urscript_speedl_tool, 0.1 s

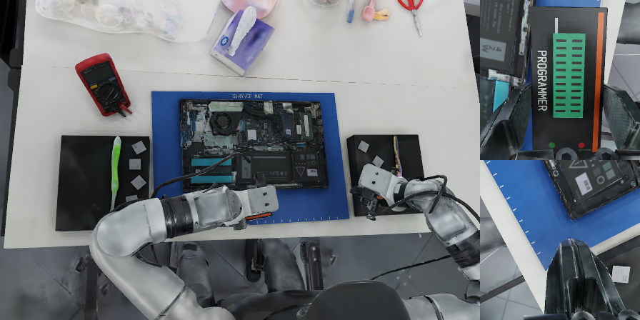R 402 747 100, -39 91 16, 39 0 92, 0. L 157 786 61, 41 91 5, 19 -3 -98, 56. Camera 858, 19 96 20, 98 -19 0

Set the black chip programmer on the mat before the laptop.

speedl(in_tool([0.000, 0.000, 0.000, 0.00, 0.00, 0.00]), a=5) # right
rq_move(255) # right
speedl(in_tool([0.057, 0.000, 0.079, -0.05, -0.05, 0.26]), a=5) # left
rq_move(209) # left
